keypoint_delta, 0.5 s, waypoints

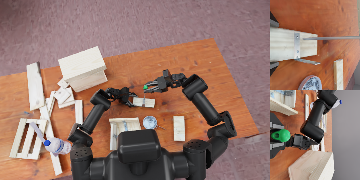R 52 985 450, -93 36 -9, -9 0 100, 25. L -22 1208 449, 82 57 -9, -12 1 -99, 64. Camera 1226, -2 91 41, 100 2 0

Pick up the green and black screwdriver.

R494500500498502536505503486 L500500500505500540495500460
